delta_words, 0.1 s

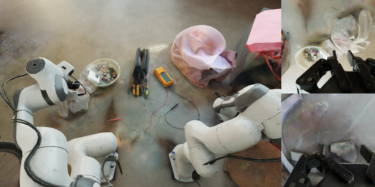R 593 1108 388, -1 100 -3, -39 3 92, 82. L -377 782 433, -4 97 26, -99 0 -15, 31. Camera 1117, 1 89 46, 100 -1 0

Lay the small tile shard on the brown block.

R away 6 tipaway 1 open 1 L right 0 tipaway 0 close 1
